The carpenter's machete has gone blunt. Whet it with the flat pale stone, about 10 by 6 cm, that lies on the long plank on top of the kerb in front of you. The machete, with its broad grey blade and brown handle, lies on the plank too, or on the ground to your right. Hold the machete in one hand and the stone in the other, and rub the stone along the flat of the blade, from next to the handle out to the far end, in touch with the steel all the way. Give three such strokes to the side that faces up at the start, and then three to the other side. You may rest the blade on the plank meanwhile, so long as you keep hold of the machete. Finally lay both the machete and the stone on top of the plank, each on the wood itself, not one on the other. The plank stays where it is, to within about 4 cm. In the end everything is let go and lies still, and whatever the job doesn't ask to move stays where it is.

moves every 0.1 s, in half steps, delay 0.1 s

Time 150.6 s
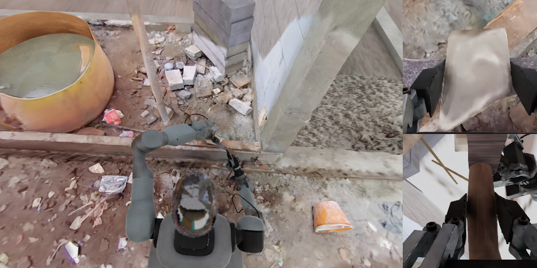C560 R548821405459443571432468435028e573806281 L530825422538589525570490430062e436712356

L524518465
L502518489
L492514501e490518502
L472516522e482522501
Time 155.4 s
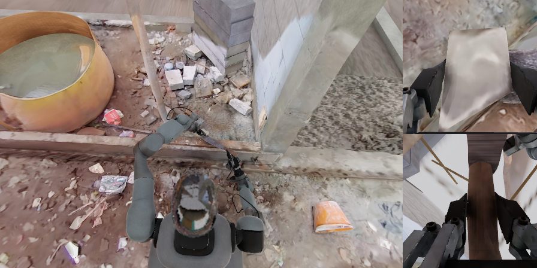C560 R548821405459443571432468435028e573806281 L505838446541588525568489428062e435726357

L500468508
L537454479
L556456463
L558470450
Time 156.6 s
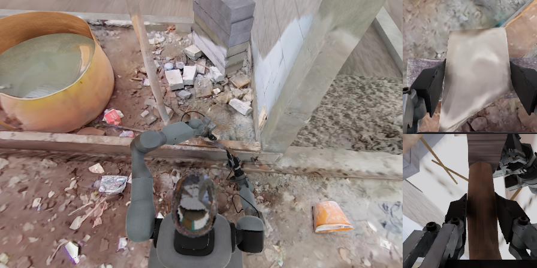C560 R548821405459443571432468435028e573806281 L525825428538589526570491429062e435714356

L558492442
L542506453
L524520465
L500522490
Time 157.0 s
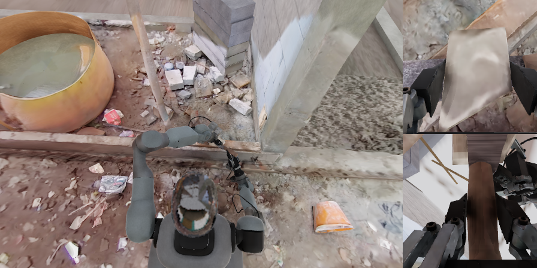C560 R548821405459443571432468435028e573806281 L534825419538589526569491428062e437713357

L490516502
L470518522
L448524538
L432528552
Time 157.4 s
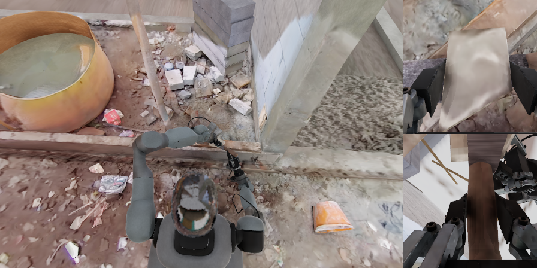C560 R548822405459443571431468435028e573806281 L532827420540588525568490427062e436715357

L434528551
L438528550
L439528552
L439526552
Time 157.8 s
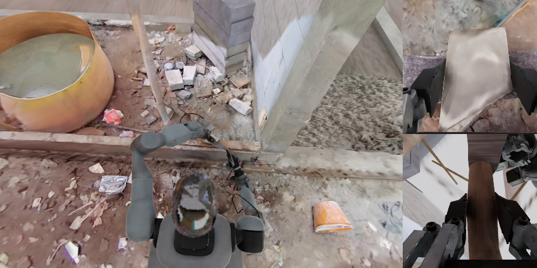C560 R548822405459443571431468435028e573806281 L522831430540588525568490427062e434718357

L439526552
L439528552
L442526550
L440528550
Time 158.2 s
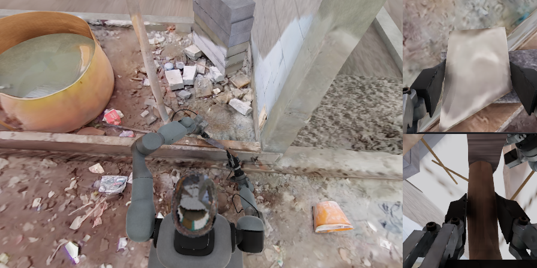C560 R548822405459443571431468435028e573806281 L512835439540588525568490427062e434722357

L439528552
L439528552
L459500540501496506490
L481472528
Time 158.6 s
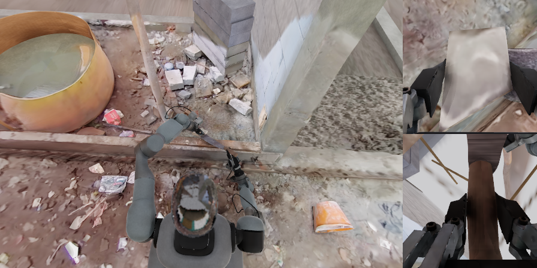C560 R548821405459443571432468435028e573806281 L502839448539588525569490428062e436727357

L508430509e484464499
L520404496e469440496
L519432492
L515476493
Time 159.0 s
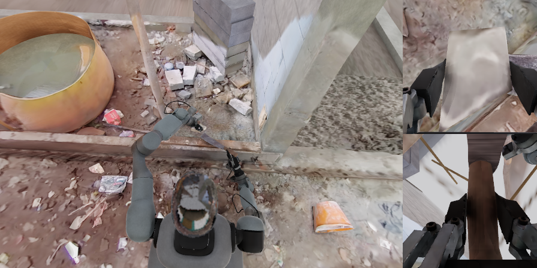C560 R548821405459443571432468435028e573806281 L501827450537589527570492429062e434722357

L504506491
L501504496
L502502498
hold
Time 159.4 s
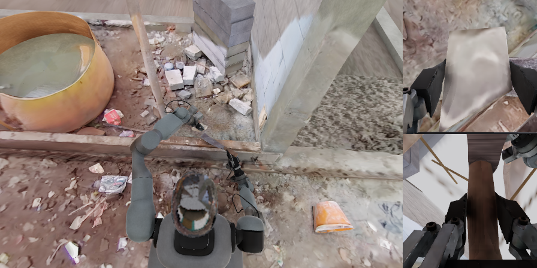C560 R548821405459443571432468435028e573806281 L502825450538589526569492428062e432720357

hold
R498490500 L489494494502502500490
R498478500498500500490 L480484490504504499490
R495464505492496510490 L470474491506504499490
R490456510487494517490 L474470491506504499490
R484460513480494522490e499506451 L471470485506504499490
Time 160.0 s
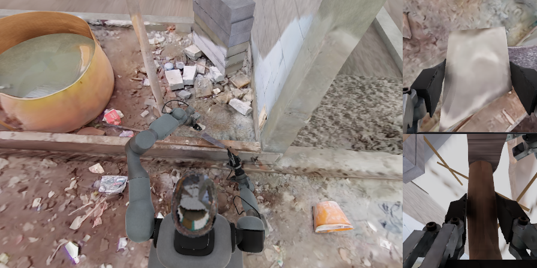C560 R549818406461445574433461437028e575807276 L498823448539588528568493427062e427716355

R483468516477492527490e493506452 L468466484506504499490e465454486
R489470516477494529490 L462462485506504499490e466448482
R488472521475494527490 L460460483506506499490
R487474517474492523490 L455460480504504499490
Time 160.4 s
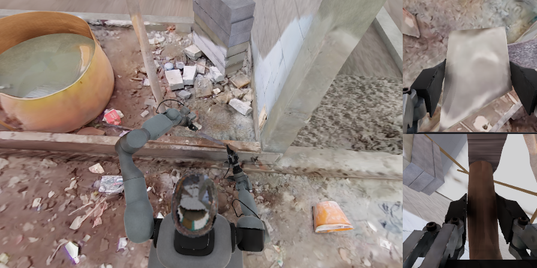C560 R548815410468454583445438444028e576807267 L491816445540586530566496425062e419708352

R483474516474492523490 L455458478504504499490
R485474515472492524490 L457456478506504499490
R483472516472492524490 L455458476506504497490
R487472515474494521490 L453464476506504497490e461460469
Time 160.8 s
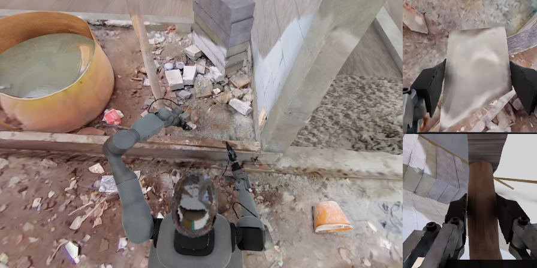C560 R546814414471468590459419458028e579806261 L481808441541585532564498423062e409701347

R488472514473494519490e526490487 L455468478506504499490e465462468
R488476514471494520490e527488491 L457474478504504499490
R484476513469492518490 L459478479504504499490
R480478512469492518490 L462486483506504499490
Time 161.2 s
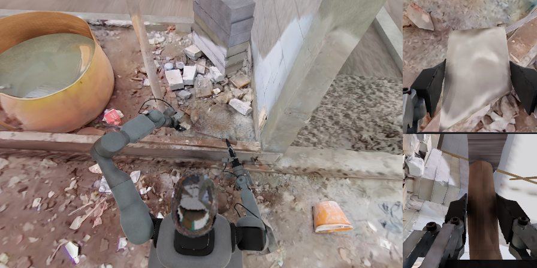C560 R545813418471486595473406478028e583804259 L472803437543584534562500421062e401696341

R487476515471494518490 L466488484506504499490
R488478514468494516490 L468498484506504499490
R488478514468494516490 L471502487506504497490
R491476516470496516490 L476510490506504497490
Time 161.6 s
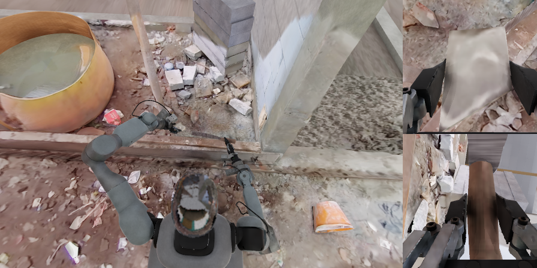C560 R542814420467508594486401504028e585804260 L464802434545582536560503420062e395694336

R488480514470496514490 L476514492506504499490
R487484515468496514490 L480522494504504499490
R487484515468494514490 L478528494504504499490
R488486514468496512490e509492557 L479530496504504499490
